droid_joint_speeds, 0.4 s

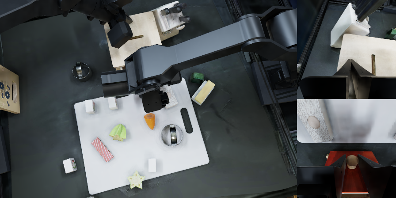R joints 1 126 98 -61 18 -96, 96 -53 55, 32 -1 -95, 0 100 -1, 20. L joints 26 131 114 -38 16 18, 257 -48 123, 4 -61 -79, -99 -12 4, 0. Camera -119 -11 704, 23 -6 -97, -25 -97 0

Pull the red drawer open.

[0.13, 0.00, -0.01, -0.04, 0.00, 0.14, 0.86, 0.00, 0.00, 0.00, 0.00, 0.00, 0.00, 1.00]
